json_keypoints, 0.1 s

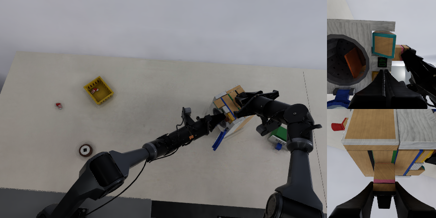R 434 -297 233, 60 36 -71, -52 85 -1, 31. L 382 -231 178, 52 -86 1, 0 2 100, 0. Camera 71 -36 966, 39 2 -92, 6 -100 0
{"right": {"points": [362.2, -340.3, 318.8, 447.7, -318.2, 233.7, 421.1, -275.0, 233.3]}, "left": {"points": [319.9, -128.4, 176.2, 381.8, -231.0, 187.7, 381.8, -231.3, 167.7]}}

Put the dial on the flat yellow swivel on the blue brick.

{"right": {"points": [362.2, -340.3, 318.8, 439.7, -305.1, 233.6, 429.2, -288.1, 233.4]}, "left": {"points": [325.5, -120.5, 172.8, 389.8, -221.8, 183.5, 389.9, -221.8, 163.5]}}
